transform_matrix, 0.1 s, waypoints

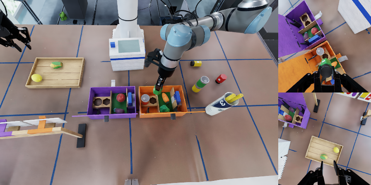R 349 -508 296, 1 0 -100, 32 -95 1, 40. L 528 155 181, 14 -7 -99, -84 52 -16, 42. Camera 850 -8 793, -43 7 -90, 7 100 5
right matrix: 0.947 0.322 0.005 0.349 0.322 -0.947 -0.005 -0.508 0.004 0.006 -1.000 0.296; gripper: 0.040
left matrix: -0.521 -0.842 0.138 0.528 -0.853 0.516 -0.073 0.155 -0.010 -0.156 -0.988 0.181; gripper: 0.042

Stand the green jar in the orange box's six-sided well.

right matrix: 0.943 0.333 -0.003 0.349 0.333 -0.943 -0.003 -0.508 -0.004 0.002 -1.000 0.296
left matrix: -0.518 -0.843 0.146 0.544 -0.856 0.512 -0.079 0.143 -0.008 -0.165 -0.986 0.189; gripper: 0.002
